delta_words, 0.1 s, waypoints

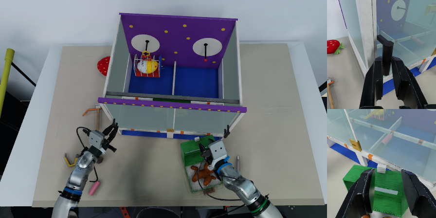R 146 875 227, -38 46 81, 90 -2 44, 39. L -201 863 288, 52 14 84, 85 -2 -52, 13. Camera 1044, -1 92 39, 100 1 0

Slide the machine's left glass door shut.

R left 9 down 14 near 1 tipnear 8 cw 2 tipright 2 L left 7 up 2 away 2 ccw 1 tipleft 1 close 2
